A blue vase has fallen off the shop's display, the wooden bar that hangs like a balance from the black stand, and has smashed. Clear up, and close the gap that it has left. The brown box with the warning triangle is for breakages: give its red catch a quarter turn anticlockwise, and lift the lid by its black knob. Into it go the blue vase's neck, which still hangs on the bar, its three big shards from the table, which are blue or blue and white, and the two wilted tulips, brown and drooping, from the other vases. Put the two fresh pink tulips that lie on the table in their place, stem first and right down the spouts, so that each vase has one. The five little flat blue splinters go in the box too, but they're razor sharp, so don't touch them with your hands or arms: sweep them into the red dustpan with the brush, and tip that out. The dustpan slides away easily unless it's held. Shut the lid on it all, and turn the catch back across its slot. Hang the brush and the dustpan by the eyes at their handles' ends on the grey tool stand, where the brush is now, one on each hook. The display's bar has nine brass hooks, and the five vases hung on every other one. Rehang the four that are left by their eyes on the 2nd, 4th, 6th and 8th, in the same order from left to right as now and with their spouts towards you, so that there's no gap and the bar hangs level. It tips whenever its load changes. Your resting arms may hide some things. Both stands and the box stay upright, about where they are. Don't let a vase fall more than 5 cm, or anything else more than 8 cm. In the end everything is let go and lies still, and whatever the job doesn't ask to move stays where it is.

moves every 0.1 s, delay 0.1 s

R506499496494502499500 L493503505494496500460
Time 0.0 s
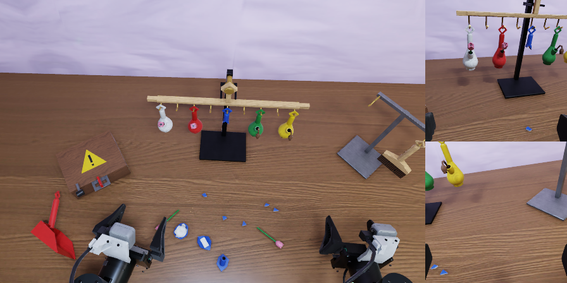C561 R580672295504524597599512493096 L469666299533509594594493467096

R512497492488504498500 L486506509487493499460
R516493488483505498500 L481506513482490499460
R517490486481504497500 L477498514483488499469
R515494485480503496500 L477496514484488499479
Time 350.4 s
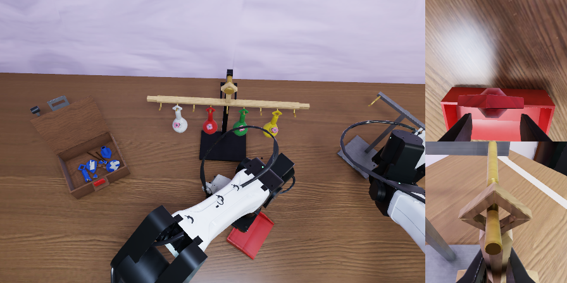C561 R630674336572546553561495421014 L522696304492600501558503582039

R500503501 L499467498
L498470498
L500471499
L501472500503500499500
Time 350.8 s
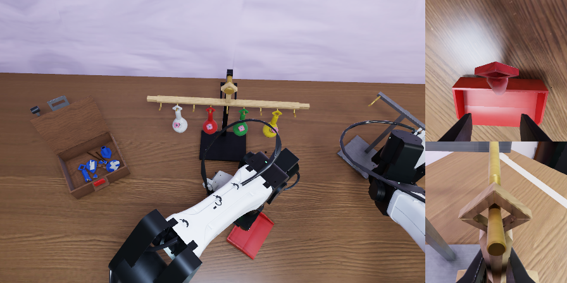C561 R630674336572546553561495421014 L522691303491600500558505582039

L501473500503500499500
L501473500503499498500
L500473501503499498500
L500475501503499498500
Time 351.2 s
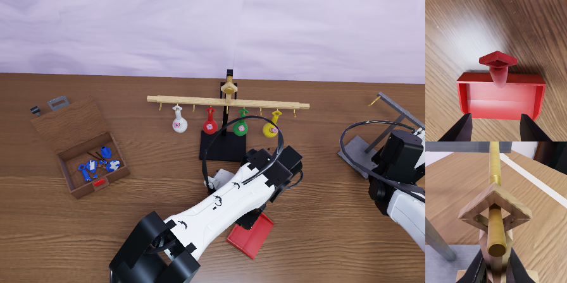C561 R630674336572546553561495421014 L522688303491600500558505582039

L500477501504500498500
L500479501504500498500
L500481501504500498500
L500482502504500498500
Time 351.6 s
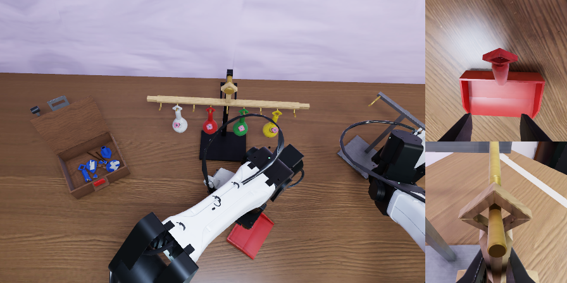C561 R630674336572546553561495421014 L522686302491600500558505581039

L500482502504500498500
L500482503504499498500
L501484503503499498500
L501490503
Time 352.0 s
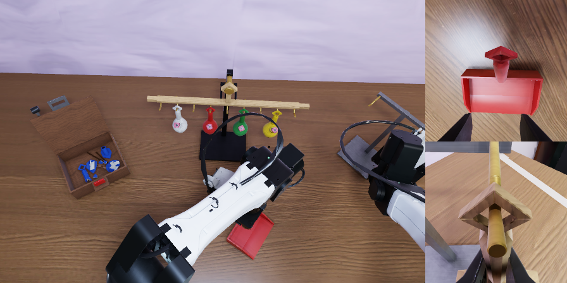C561 R630674336572546553561495421014 L523683303492600502557502582039

L499497501
L499502500
L499502500
L499502500
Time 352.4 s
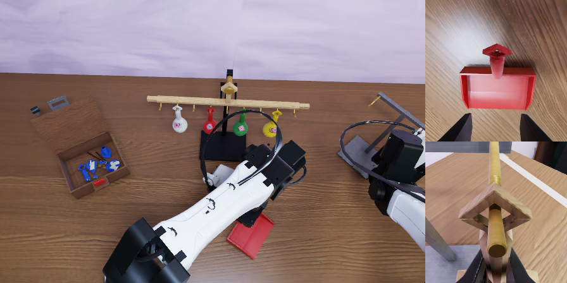C561 R630674336572546553561496421014 L523681303493600503557502582040

L500502500
L500502500
L500502500
L500502500
L500502500
L500502500
L500502500
L500502500
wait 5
R499501499499500500523 L486500505501502501500
R500500499499500500523 L472499510502503502500
R500500499499500500519 L473498509503504502500
R499499500 L468490515505505501500
R499498501 L467486517507507501500
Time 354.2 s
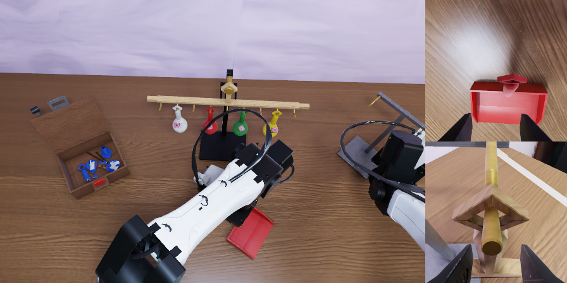C561 R630675336572546552561495421036 L515683304489599502558505581040

R499498501 L460487518507508502500
R499498501 L468489515506507502500
R499498501 L468490515507508502500
R499497501 L467490516507509502500
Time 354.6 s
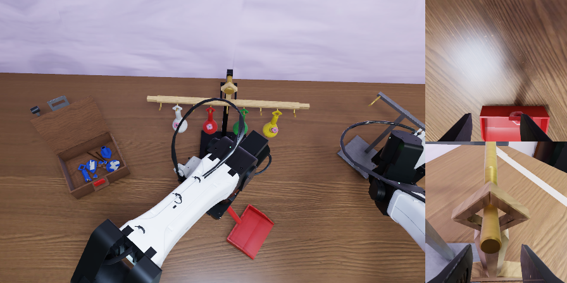C561 R630675336572547552561495421036 L504681309487599507561503579040

R500498501 L459490517507509502500
R500498501 L468489517506507502500
R500498501 L468489516507508502500
R500498501 L467491516507509503500
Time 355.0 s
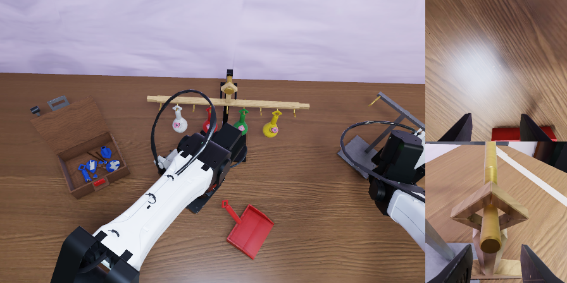C561 R630675336572547552561495421036 L493680313485598510565502576040

R501498500 L460490517507510503500
R501498500 L468490516507507502500
R496498497 L469489517507508503500
R491497495 L467490517507510503500
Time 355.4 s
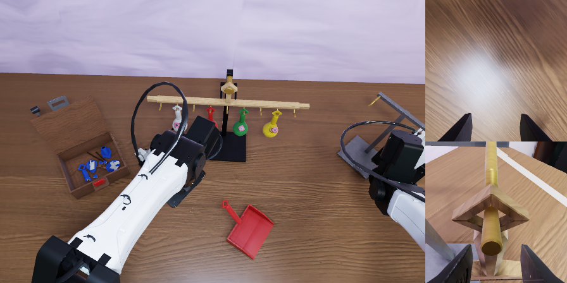C561 R630675336572547552561495421036 L482678316483598514568501573040

R488496491500499499500 L460490518507510504500
R489496491 L467490516507508503500
R489495487 L468489517507509503500
R489496485 L467489518507510504500
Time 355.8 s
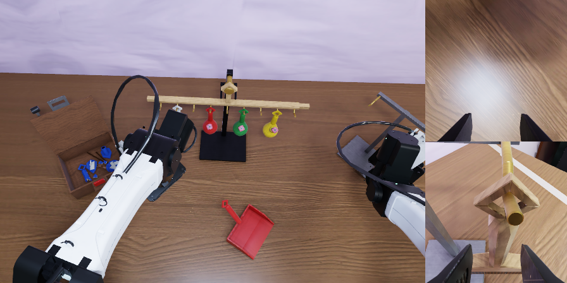C561 R627673336571546553562495422036 L471677320482597518572501570040

R486498482 L461489519508510504500
R488499485 L468490516507508504500
R484499482499499500506 L468489516508509504500
R478499478498497500506 L467488518508509504500
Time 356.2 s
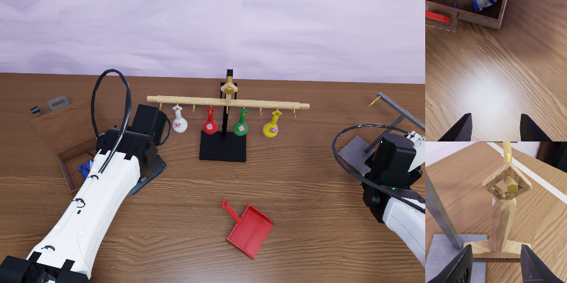C561 R623672333571545554563495422038 L460676324480596522575501566040

R471499474497495500500 L460488520508509504500
R478498479497496500500 L468488518508508503500
R480502483496494500500 L470488518508509504500
R481508484494491500500 L469487519509510504500
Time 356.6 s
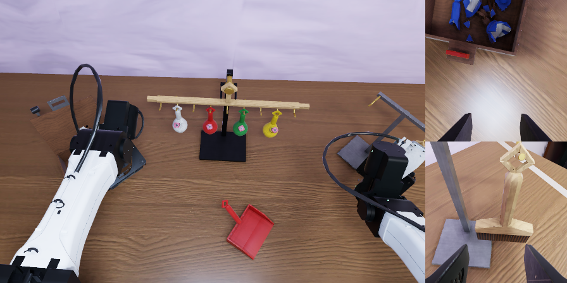C561 R616669329567546558567495426041 L448675327478594525578502563040

R475512483492488500500 L462486521509510504500
R479509487494489500500 L469488518508508503500
R478508490494487500500 L471487519508510503500
R476510489493486500500 L470486522509511503500
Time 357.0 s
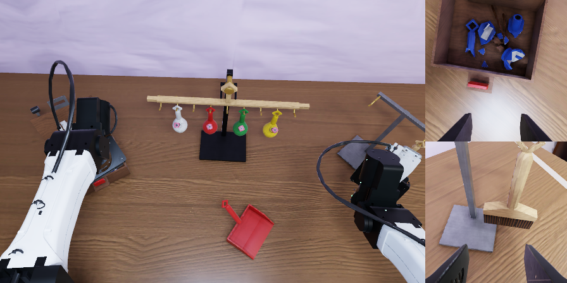C561 R610671326562548562574492433041 L437674330476593528581503559040

R472512488492483500500 L464485525510511503500
R477510490493486500500 L470485523510508503500
R473511488492484500500 L470484527510509503500
R466513486491480500500 L469485529510510503500
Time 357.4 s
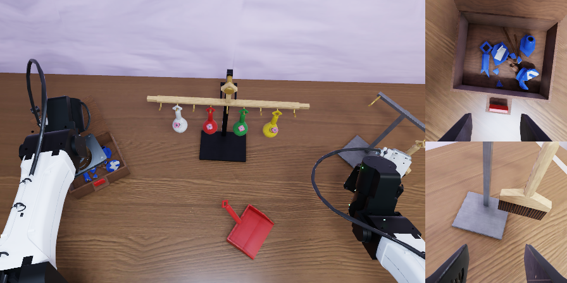C561 R604671325553551567581490443041 L427672332476591533584502555040

R458514483489476500500 L476487527509509503500
R456514482489474500500 L484490521507507502500
R456516482488474499500 L496491518506506502500
R456519481487473499500 L499491517506505501500
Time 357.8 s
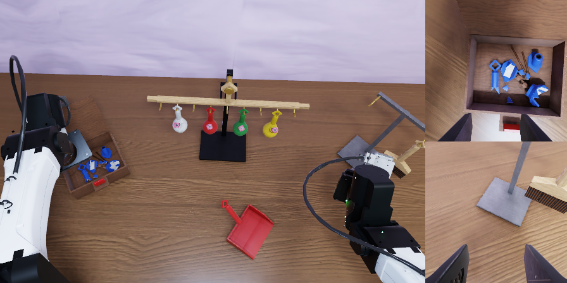C561 R591672322537556574592487463041 L420671335476590536586502551040

R456519480487473499500 L499491516506504501500
R456519480487473499500 L499491516506503501500
R456518479488473500500 L499492514506502501500
R456518478488473500500 L499495509504501501500
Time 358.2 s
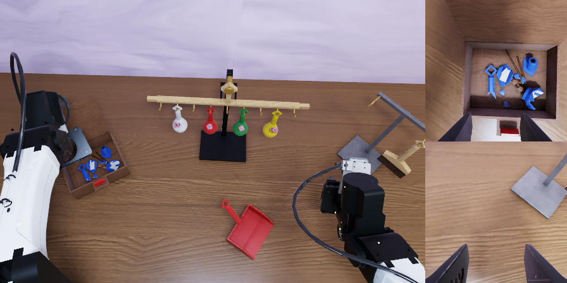C561 R578675318518563575598485489041 L420670338477589540587501549040

R456517478488473500500 L500498504
R456517478488473499500
R456515479489473500500
R456512480490473500500
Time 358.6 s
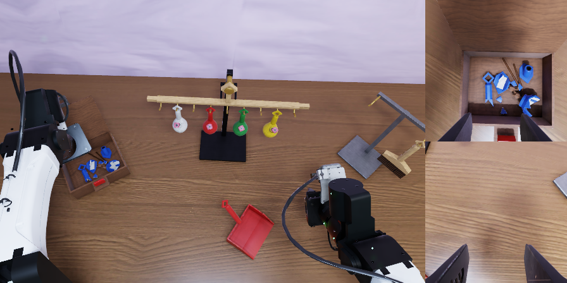C561 R565679313500571570598485515041 L420669339476588542587500549040

R456509482490473500500
R455508482490473500500
R456508482490473501500
R457509481490473501500
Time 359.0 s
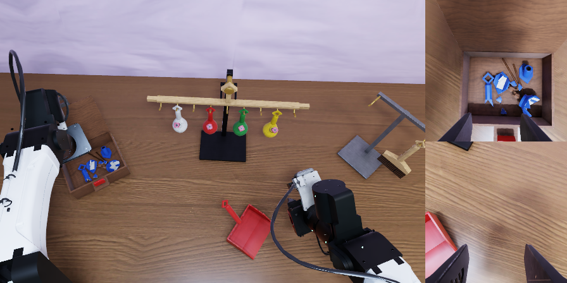C561 R552681310484577562591488539041 L420669339476588542587500549040

R457509480490473501500
R457508480490473501500
R469506483493480501500
R472505484494482501500
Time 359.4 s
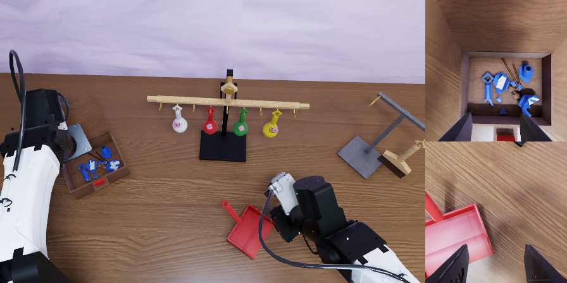C561 R540683306470582549580492560041 L420669339476588542587500549040

R475505484494483501500
R473505485493483501500
R479504487494486501500
R482503488495487501500
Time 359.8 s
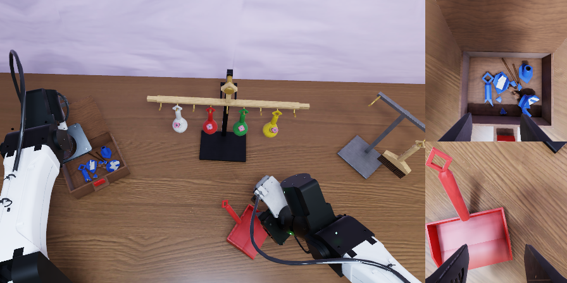C561 R534684304465584542571496570041 L420669339476588542587500549040

R485503488496488501500
R485503488496489501500
R486504488496490501500
R486503489496490501500
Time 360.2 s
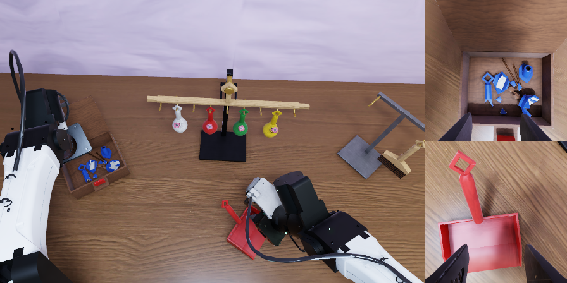C561 R530684303462585537566497575041 L420669339476588542587500549040

R487503490496490501500
R487503490496491501500
R490502490496492501500
R493502490497494501500
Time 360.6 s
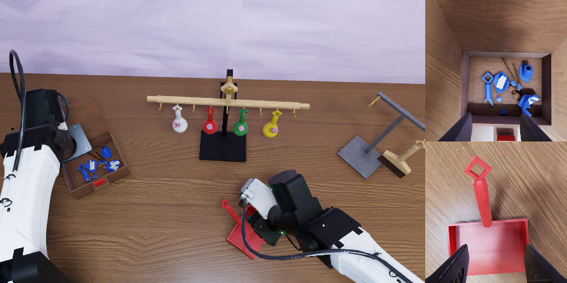C561 R528685302460585533562499579041 L420669339476588542587500549040

R495502491497495501500
R496502492497496501500
R496502492497496501500
R496502492497496501500
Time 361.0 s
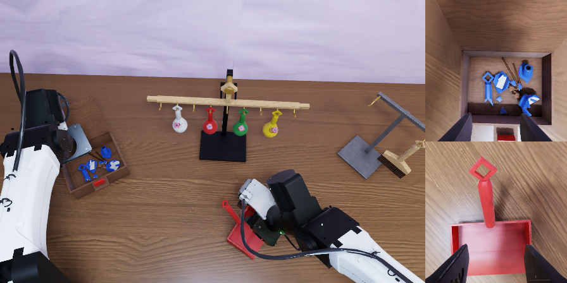C561 R527685301459585532561499579041 L420669339476588542587500549040

R496501493498496501500
R497501495
R499501498
hold
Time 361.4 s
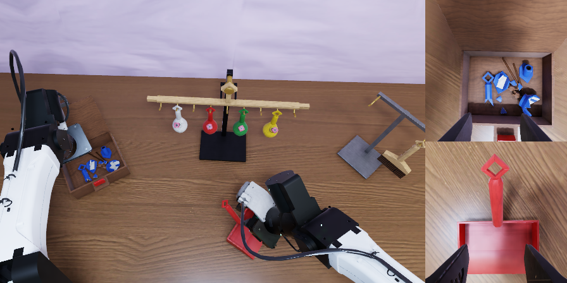C561 R526685300457585529558501581041 L420669339476588541587501549040

hold
hold
hold
R497508503 L491495507503500501500
R492516507 L483490513506500503500
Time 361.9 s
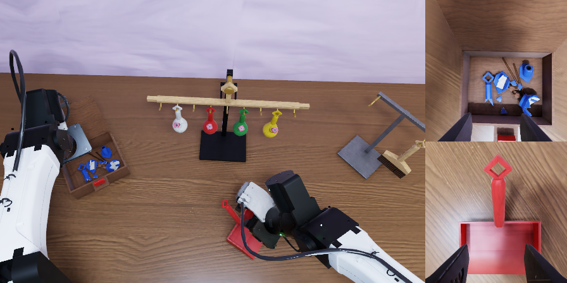C561 R526685300457586529558502582041 L420669339476588541587501549040

R489521509 L473484522511500505500
R488521510 L465477530514501508500
R490517509 L465474533515501508500
R491516508 L465471536517502509500
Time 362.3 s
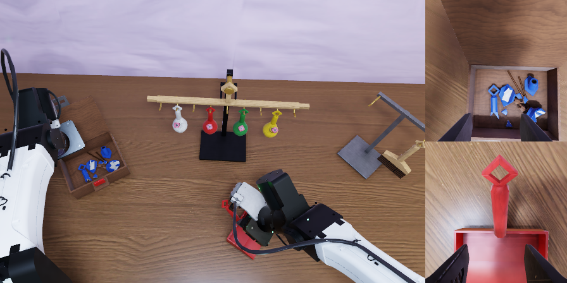C561 R523692302457586527556502583041 L413667344472583547587501550040

R492517507 L465470536517502509500
R493517507 L466471534517502508500
R494518507 L468471533516502508500
R494517507 L472473530515503507500
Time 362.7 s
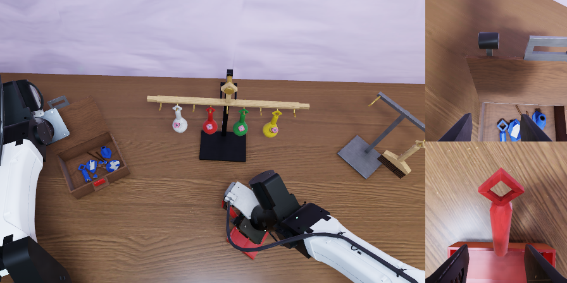C561 R520696304456586527556502583041 L404662351466575557586501550040

R496515506 L479475526513503506500
R496514505 L485480520510503504500
R497513505 L491484515508502503500
R498511503 L493486512506502502500
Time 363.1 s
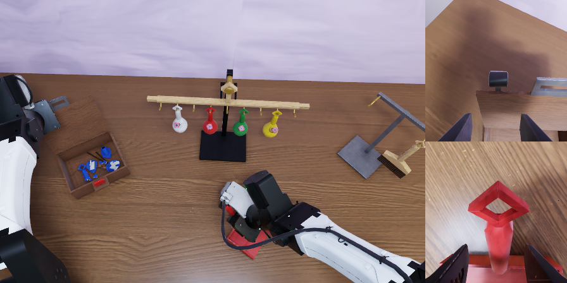C561 R517700306456586527556502583041 L400659355464570562587501549040

R500508502 L494488510505502502500
R502505501 L494488509505502502500
R503504500 L494489509505502502500
R503505500 L495490508504501501500
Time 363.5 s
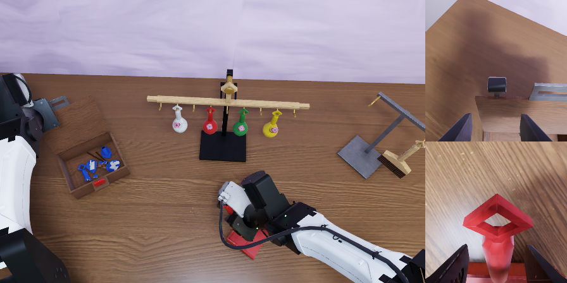C561 R517701306456585528556502583041 L400658357464568563587501549040

R503505499 L496493505503501501500
R503504499500502499460 L499497503
R502503500500501499460
R501501500500500499481
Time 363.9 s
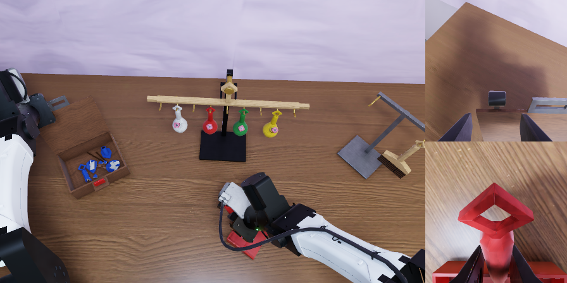C561 R517701306457585529557501582014 L399655358464566566588500548040

R501502499500500499487 L501502499
R501501499500500500487 L501502499
R501501499499500500487 L500502499
R501497499 L501502499
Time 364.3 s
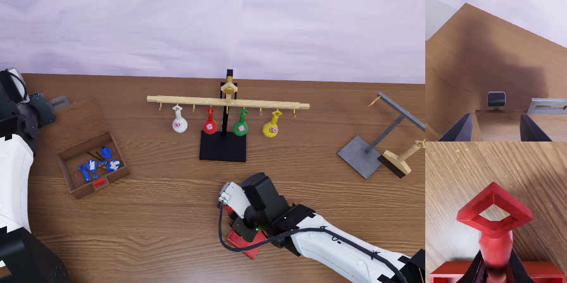C561 R517702306457585530558500582014 L399655358464566566588500548040

R501493499 L500502499
R501490499 L500502499
R501490499 L500502499
R501487499 L500502499
R500484500 L500502499
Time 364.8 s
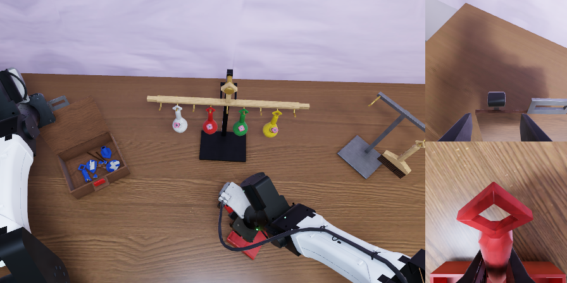C561 R518702306458586529558501582014 L399655358464566566588500548040

R500481500 L500502499
R499479502 L500502499
R497480504 L500502499
R496480506503500503490 L500502499
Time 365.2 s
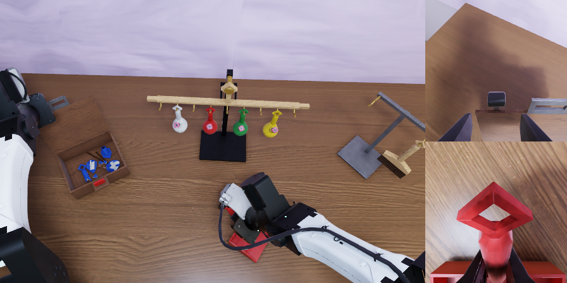C561 R519701304460588526558502582014 L399655358464566566588500548040

R496481506504500503490 L500502499
R495481507504500503490 L500502499
R495482507504500503490 L501502499
R495482507504500503490 L500502499
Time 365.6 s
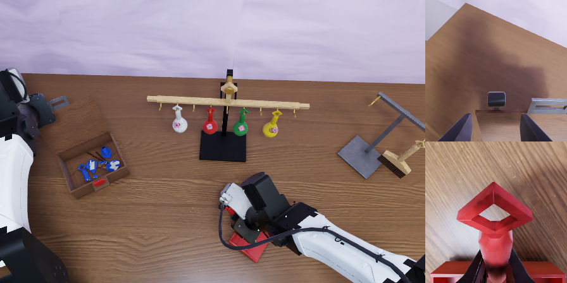C561 R519700304460588526558502582014 L399655358464566566588500548040

R496484506503500503490 L500502499
R497489504502500502490
R499496501
hold
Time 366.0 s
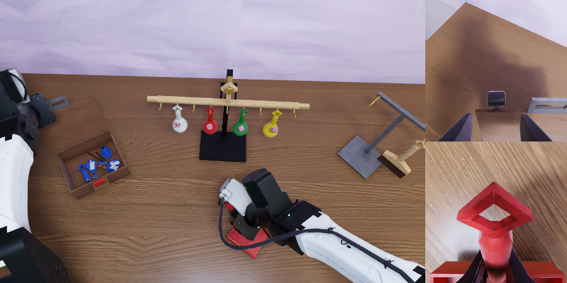C561 R517696306457585530558501582014 L399656358464566566588500548040

R500502499
hold
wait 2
R510497507502506500490 L498506503
R520493514505513500490 L496512507
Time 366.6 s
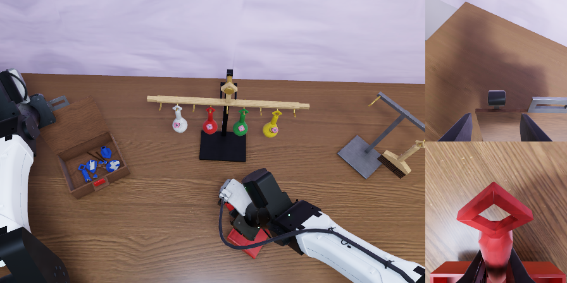C561 R518696306458586529558501581014 L399656358464566566588500548040

R529489520508519500490 L494517510
R536488524510523500490 L493519513
R538489525510525499490 L493514513
R538490525510526499490 L493507514503500501500
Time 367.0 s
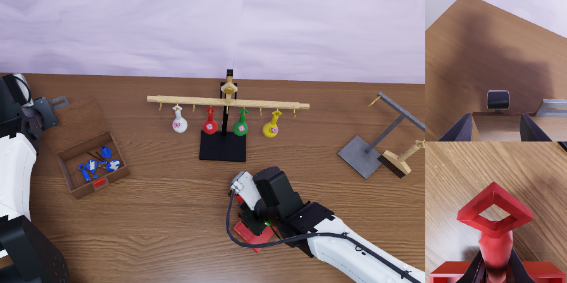C561 R526692312464583543572496569014 L397664360465569563588500548040

R538490525510526499490 L494502513504500501500
R539489526511527499490 L494499513504500501500
R540488526512527499490 L495495511504500502500
R540487526512527499490 L497494509503501501500
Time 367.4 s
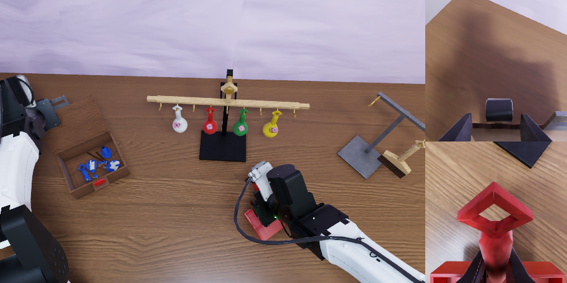C561 R536688318476579557587491549014 L396666362465568564588500548040

R540486526512527499490 L498493508503501501500
R541485526512528499490 L498493507
R541484526513528499490 L498493506
R542483526513528499490 L498493506
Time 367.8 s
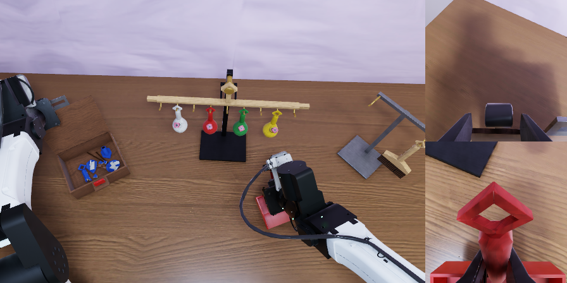C561 R547685325492574567596487525014 L396667363464568564588500548040

R541481527514528499490 L499493506502500501473
R541480528514528499490 L499493505502500501473
R541479530514528499490 L499493503502500501486
R541480530514528499490 L500494502502500501495
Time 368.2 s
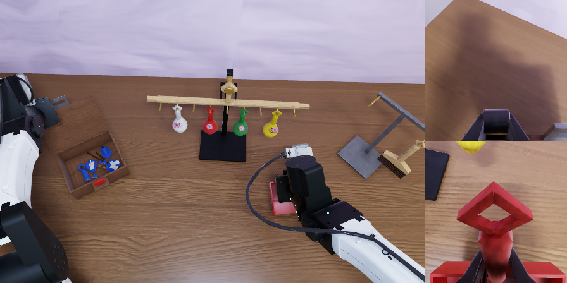C561 R558681331510567574599485500014 L396666364465568565588500548018

R542481529514529499490 L499494502502500501495
R542482527513529499490 L499494502502500501495
R542481527513529499490 L499494502502500501505
R542480526513529499490 L499494502
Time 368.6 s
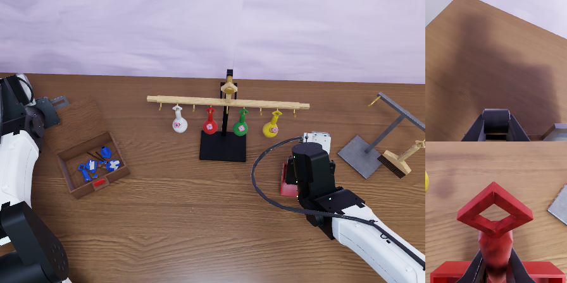C561 R568676339529560575596486474014 L396666364465568565588500548018

R543481524513529498490 L506492493500500500500
R543482522513529498490 L514489484498500499500
R543483521513529497490 L520489473495500497500
R543484520512529497490 L523489461493500496500
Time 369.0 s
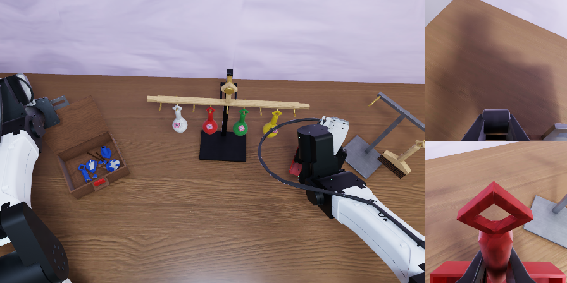C561 R579671347547552571586491450014 L397666362466569564588500548018

R544484520512529497490 L526491456492500495500
R545486518511529497490 L526493455491500495500
R543492516508524497490 L526497456491500495500
R539498514504519497490 L525499456491500495500
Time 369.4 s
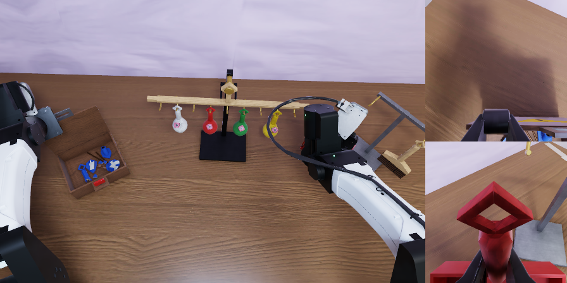C561 R590665355563544564572498430014 L403664351469576558588500548018

R532505510501513497490 L525503456491500495500
R525508507500508496490 L525506457491500495500
R520510505499506496490 L525511458492500495500
R517510507500504496490 L524514458492500495500
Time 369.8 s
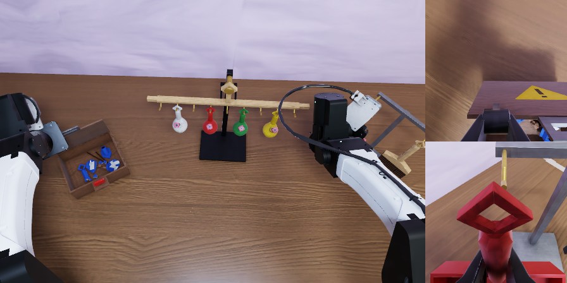C561 R597667358568544559566499425014 L408667340473582551588500547018

R516509509500503497490 L523519460491500495500
R516508511501503497490 L522522462491500494500
R512505509501502497490 L522527464490500494500
R508503507501501497490 L522532463489499494500
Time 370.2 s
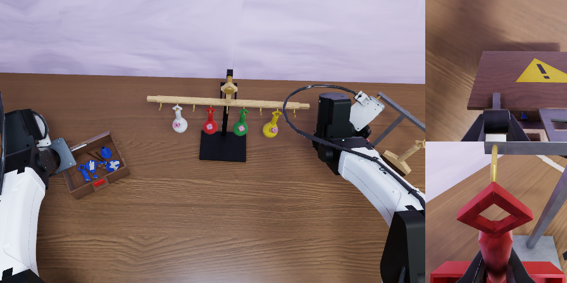C561 R601669359570544557564498423014 L413673331475585546588500547018

R504502504501501497490 L520537465488499493500
R504502504500501497490 L519541467488500493500
R504502503500501497490 L515543472488499493500
R504503502500502497490 L512541478489499494500
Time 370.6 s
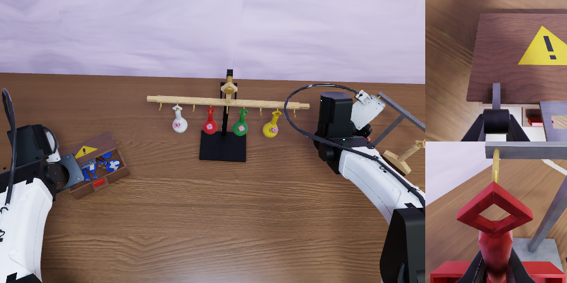C561 R601669360569543558565498424014 L417682324480590538588500547018

R504502502 L508535483491499495500
R504501500 L507534486491499495500
R504498500 L505531489493499496500
R504497499 L505527492494499496500
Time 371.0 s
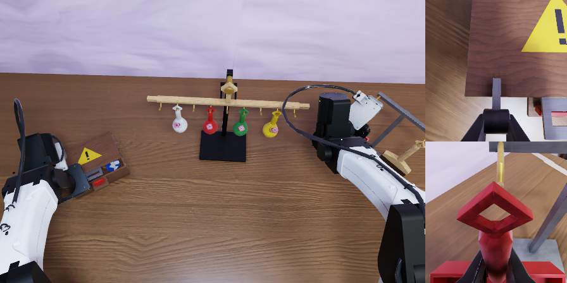C561 R602670361570542557564497424014 L418689322483593532588500547018

R503497499 L504522493495499497500
L504519494496499498500
L503517495497499498500
L502518495497499498500
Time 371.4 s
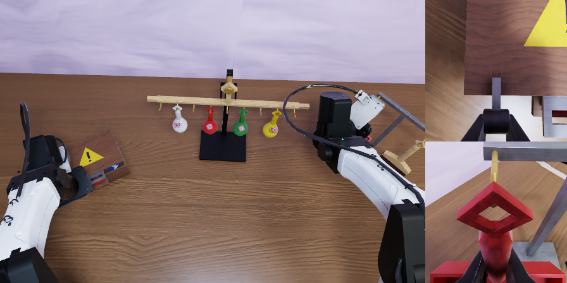C561 R602669360571541557563497423014 L419693321485594529588500547018

L503519495496499498500
L503518495496499498500
L502514494497499498500
L502510494
